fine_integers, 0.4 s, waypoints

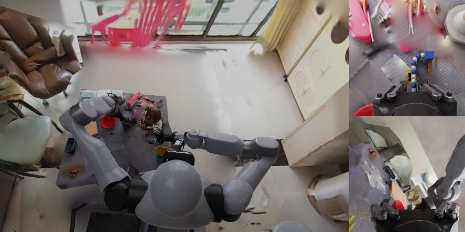R 365 203 244, 12 97 -19, 45 12 88, 86. L 558 387 42, 19 -17 -97, -68 -74 0, 20. Camera -130 -1 1291, 52 3 -86, 8 -100 1
36451,20254,24369,-6449,-21841,-18472,8622,55803,38662,4181,28220,-11032,3657,1970

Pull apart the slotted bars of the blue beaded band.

36639,21358,24351,-5527,-22026,-19064,8700,55722,38636,4170,28226,-11054,3689,500
